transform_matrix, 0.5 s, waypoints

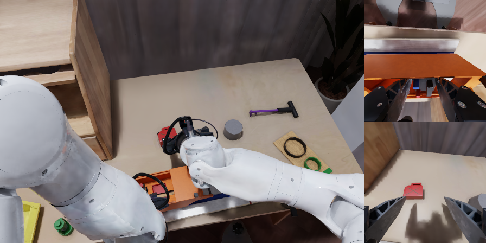R 504 -72 86, 70 13 -71, 17 -98 -1, 85. L 331 76 80, 50 7 -86, -9 100 3, 47. Camera 88 -12 817, 54 -8 -84, -14 -99 0
right matrix: 0.696 0.173 0.697 0.504 0.118 -0.985 0.126 -0.072 0.709 -0.005 -0.706 0.086; gripper: 0.085
left matrix: -0.863 -0.088 0.498 0.331 -0.059 0.996 0.073 0.076 -0.502 0.033 -0.864 0.080; gripper: 0.047

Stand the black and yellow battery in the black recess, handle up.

right matrix: 0.696 0.172 0.697 0.504 0.119 -0.985 0.125 -0.072 0.709 -0.004 -0.706 0.086; gripper: 0.086
left matrix: -0.860 -0.089 0.502 0.334 -0.061 0.996 0.072 0.076 -0.506 0.031 -0.862 0.069; gripper: 0.001
